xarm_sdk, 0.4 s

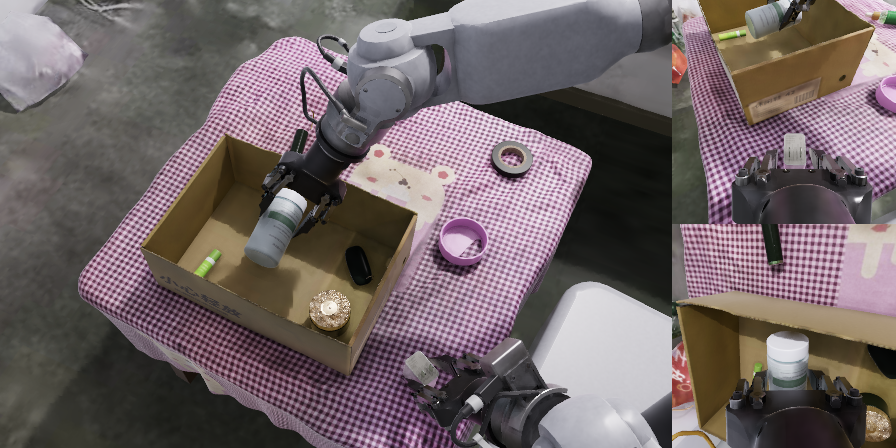R 603 95 71, 33 36 -87, -90 -16 -41, 50. L 345 159 30, 61 -22 -76, -34 -94 0, 40. Camera 284 457 869, 27 -43 -86, -85 -53 0
right.set_servo_cartesian([603.1, 94.8, 70.9, -154.9, 15.9, -72.5])
right.set_gripper_position(483)
left.set_servo_cartesian([344.8, 159.1, 29.9, -180.0, -40.2, -20.0])
left.set_gripper_position(388)

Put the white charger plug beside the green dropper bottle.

right.set_servo_cartesian([604.5, 100.0, 127.3, -151.6, 4.6, -66.2])
right.set_gripper_position(344)
left.set_servo_cartesian([344.4, 158.6, 30.2, -179.6, -39.9, -20.0])
left.set_gripper_position(114)
